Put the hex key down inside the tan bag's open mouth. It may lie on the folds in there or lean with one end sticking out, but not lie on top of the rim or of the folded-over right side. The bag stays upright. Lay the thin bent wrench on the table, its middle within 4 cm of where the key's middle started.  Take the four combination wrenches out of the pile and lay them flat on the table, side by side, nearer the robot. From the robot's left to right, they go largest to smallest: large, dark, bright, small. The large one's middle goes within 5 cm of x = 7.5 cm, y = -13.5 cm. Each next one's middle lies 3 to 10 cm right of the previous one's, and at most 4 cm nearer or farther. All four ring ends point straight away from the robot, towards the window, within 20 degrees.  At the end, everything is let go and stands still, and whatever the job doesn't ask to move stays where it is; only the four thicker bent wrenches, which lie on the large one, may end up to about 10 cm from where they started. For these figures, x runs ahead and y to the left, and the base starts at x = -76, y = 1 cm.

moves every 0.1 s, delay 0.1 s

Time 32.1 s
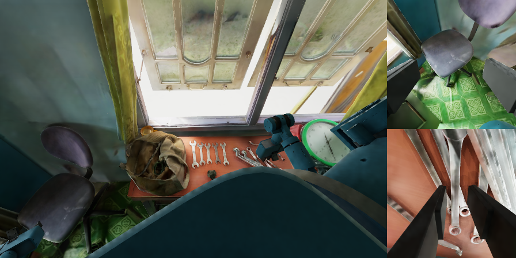C551 R594715373500600500406500466023e601652300 L337704287457568559582502557072e408654176 E467550

R500506500
hold
hold
hold
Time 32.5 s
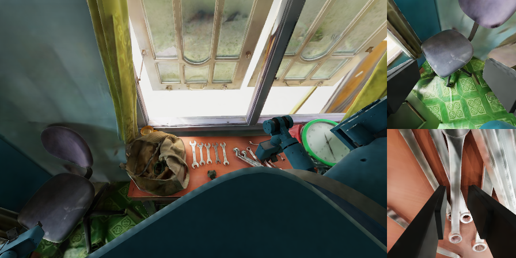C551 R594717373500600500406500466023e601652299 L337704287457568559582502557072e408654176 E467550

hold
R500501500
hold
R500501500
R500502500
hold
R500502500
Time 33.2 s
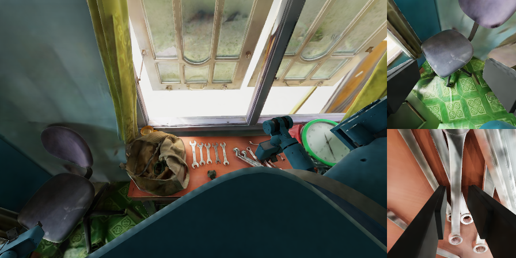C551 R594718373500600500406500466023e601652299 L337704287457568559582502557072e408654176 E467550

R500502500
R500500500
hold
R500500500
R500499500
R500498499
hold
R500499500500500500477
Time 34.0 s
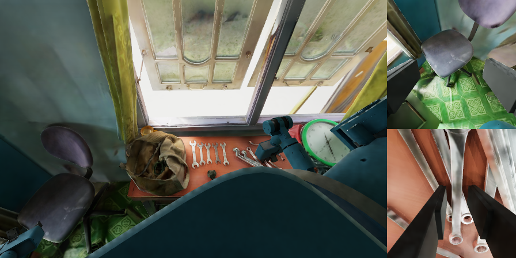C551 R594718374500600500406500466023e601652299 L337704287457568559582502557072e408654176 E467550

R500500500500500500477
R500500500500500500489
R500500500500500500491
R500500500500500500491
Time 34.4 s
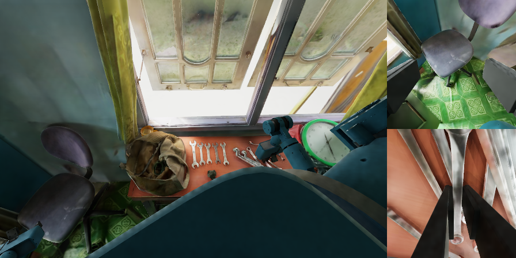C551 R595718373500600500406500466010e601652299 L337704287457568559582502557072e408654176 E467550

R500500500500500500491
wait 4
R499496503505500502491
R498493506510500504491
R498493509508500503491
R498493512504500501491
R498481509
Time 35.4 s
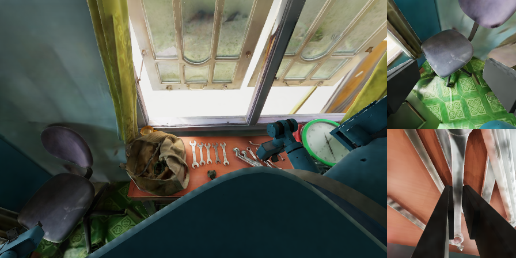C551 R594715375497600509406500466010e602653294 L337704287457568559582502557072e407654176 E467550

R499471504
R484475490499505500491
R469483476498509500491
R456494466496511500491
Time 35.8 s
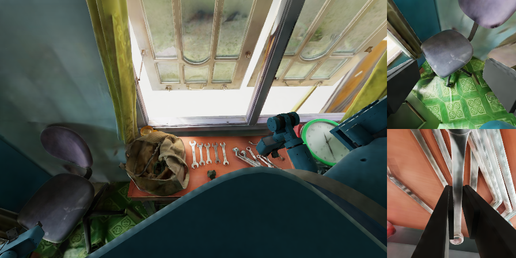C551 R590706374498600510404500471010e599653295 L337704287457568559582502557072e408654176 E467550

R452501461495512499491e453506476
R452503460495512500491
R452503461496512500491
R463512471497508500491
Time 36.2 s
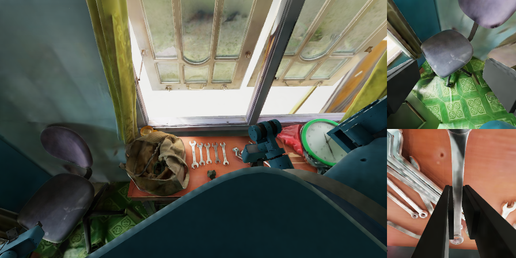C551 R571705358500600504401500489010e582655286 L337704287457568559582502557072e408654176 E467550

R473521479497506500491
R489525489498503500491e505499489
R496525496e516500495
R503518499
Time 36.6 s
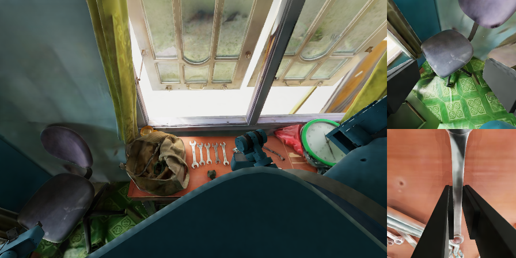C551 R561714351500600501400500496010e576654280 L337704287457568559582502557072e408654176 E467550

R501511499
R501505500500500500514
R500501500500500500512e506500501
R500500500500501500509e505500501
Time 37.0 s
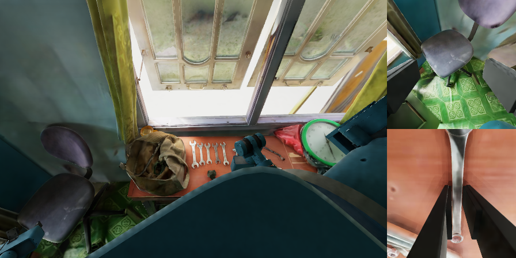C551 R562718351500600500400500496017e579654279 L337704287457568559582502557072e408654176 E467550

hold
hold
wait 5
R500490500
R500481500
